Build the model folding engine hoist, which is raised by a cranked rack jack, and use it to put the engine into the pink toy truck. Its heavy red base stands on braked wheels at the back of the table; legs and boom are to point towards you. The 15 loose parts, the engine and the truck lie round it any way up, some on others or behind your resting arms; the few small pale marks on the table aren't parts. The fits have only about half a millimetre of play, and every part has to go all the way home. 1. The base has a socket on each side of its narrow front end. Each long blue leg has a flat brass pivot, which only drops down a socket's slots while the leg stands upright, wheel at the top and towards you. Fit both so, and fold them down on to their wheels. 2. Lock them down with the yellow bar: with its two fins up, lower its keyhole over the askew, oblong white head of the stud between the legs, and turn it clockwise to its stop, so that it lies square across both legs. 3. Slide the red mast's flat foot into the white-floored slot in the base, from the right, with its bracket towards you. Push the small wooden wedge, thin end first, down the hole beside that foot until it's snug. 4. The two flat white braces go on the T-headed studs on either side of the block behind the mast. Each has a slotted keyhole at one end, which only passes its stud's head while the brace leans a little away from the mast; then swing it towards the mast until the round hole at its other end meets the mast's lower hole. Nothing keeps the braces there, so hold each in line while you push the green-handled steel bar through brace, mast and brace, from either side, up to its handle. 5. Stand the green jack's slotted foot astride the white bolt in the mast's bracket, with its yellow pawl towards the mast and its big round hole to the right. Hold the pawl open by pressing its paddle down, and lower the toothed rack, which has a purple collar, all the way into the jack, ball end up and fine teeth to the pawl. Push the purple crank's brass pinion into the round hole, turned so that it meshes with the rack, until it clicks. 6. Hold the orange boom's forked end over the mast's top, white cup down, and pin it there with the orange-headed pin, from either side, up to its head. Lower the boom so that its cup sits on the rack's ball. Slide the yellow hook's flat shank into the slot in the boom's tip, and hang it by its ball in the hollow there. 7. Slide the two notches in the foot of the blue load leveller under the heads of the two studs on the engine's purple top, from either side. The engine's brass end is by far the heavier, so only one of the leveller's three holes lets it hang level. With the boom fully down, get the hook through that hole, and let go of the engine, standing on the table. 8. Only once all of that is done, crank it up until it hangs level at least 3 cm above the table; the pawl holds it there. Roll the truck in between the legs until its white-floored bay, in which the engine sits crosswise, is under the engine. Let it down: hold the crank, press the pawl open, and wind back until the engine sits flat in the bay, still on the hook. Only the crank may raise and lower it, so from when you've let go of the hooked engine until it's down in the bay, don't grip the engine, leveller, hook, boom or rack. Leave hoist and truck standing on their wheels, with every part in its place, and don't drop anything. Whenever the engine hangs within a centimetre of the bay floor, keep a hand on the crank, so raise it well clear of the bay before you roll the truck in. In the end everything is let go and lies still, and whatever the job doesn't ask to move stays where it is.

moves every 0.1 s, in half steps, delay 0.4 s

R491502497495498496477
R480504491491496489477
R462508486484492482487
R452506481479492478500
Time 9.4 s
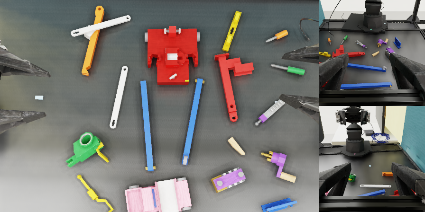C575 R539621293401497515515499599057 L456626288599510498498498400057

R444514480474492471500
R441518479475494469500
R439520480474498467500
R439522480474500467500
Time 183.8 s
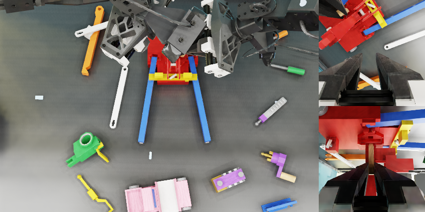C575 R508677328429571499501500400006 L491659323517599499446508417018

L524496525472462487500
L524494525471462485500
L523492528472460487500
L524494530472462487500
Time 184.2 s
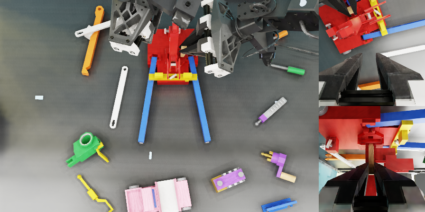C575 R508677328429571499501500400006 L493659326523597488467497406018

L522494531472462487500
L522492533475464488500
L520492523482474490500
L518492520485478491500
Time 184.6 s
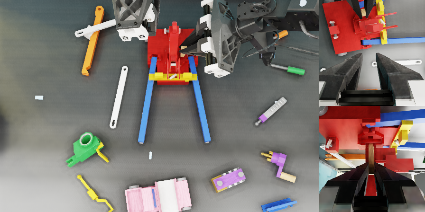C575 R508677328429571499501500400006 L494659331532593479488482402018

L518490517485480491500
L519490518485480491500
L515492519488482493500
L516490521490484492500
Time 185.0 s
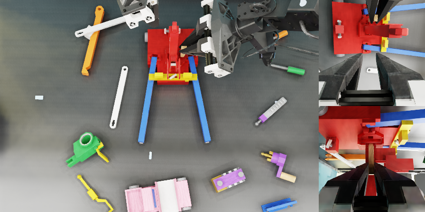C575 R508677328429571499501500400006 L495659335540588474506470405018

L518490520487484492500
L518492517490486492500
L516492513493490493500
L515490509498494494500
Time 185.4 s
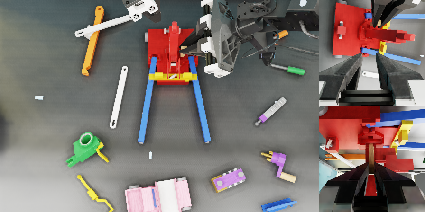C575 R508677328429571499501500400006 L496659337544585472514463408018

L515490505498496494500
L513492506
L514490503
L512492504
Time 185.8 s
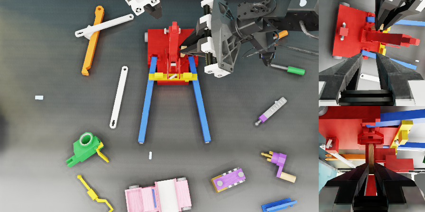C575 R508677328429571499501500400006 L496659339547583471519458411018

L510492505
L507496503
L502498503
hold
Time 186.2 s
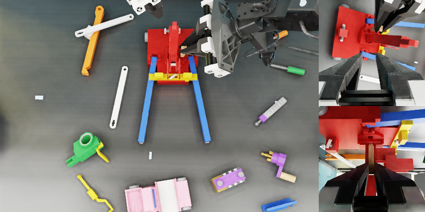C575 R508677328429571499501500400006 L497658339548583471520457412018

hold
hold
hold
R500502500
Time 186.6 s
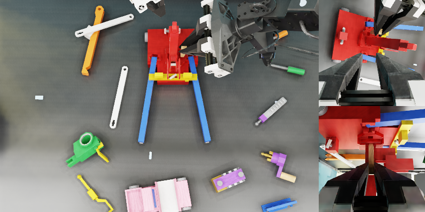C575 R508677328429571499501500400006 L498658340550582471520457412018

R500504500
R500504500
R502504499
R502506499
R503504501
R503504501
R502504499
R502504499
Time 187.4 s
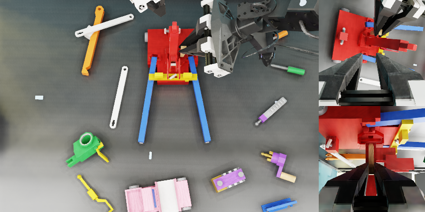C575 R507677328429570499501500400006 L498658340550582471520457412018

R502504499
R503506501
R503506501498500501495
R504504502
R506508501
R506508501
R504508502
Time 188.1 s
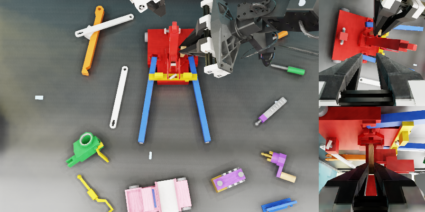C575 R507678328429570499502500400006 L498658340550582471520457412018

R504506502
R505506504
R505504504
R506506501
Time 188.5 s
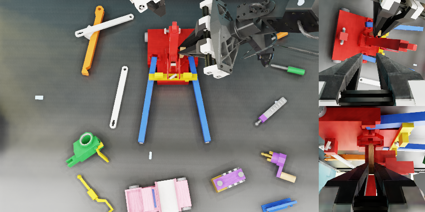C575 R507679328428570499502500400006 L498658340550582471520457412018

R506504501
R506506501
R507506503
R507506503
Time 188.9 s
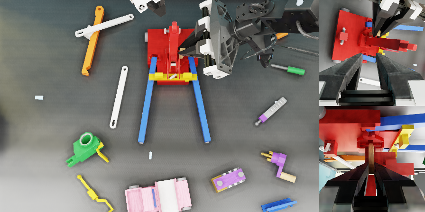C575 R507679328428570498502500400006 L498658340550582471520457412018

R505506504
R504504502
R504504502
R503504501
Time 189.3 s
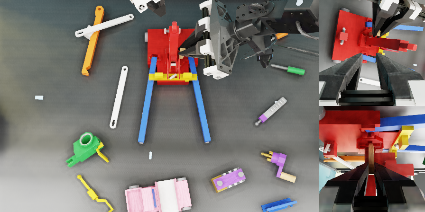C575 R507680328428570498502500400006 L498658340550582471520457412018

R501504502
hold
hold
hold
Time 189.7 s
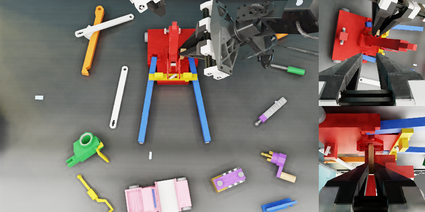C575 R507680328429570498502500400006 L498658340550582471520457412018

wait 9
R500508500
R497514499
R497512499
R499514498
R501518497
R499520498
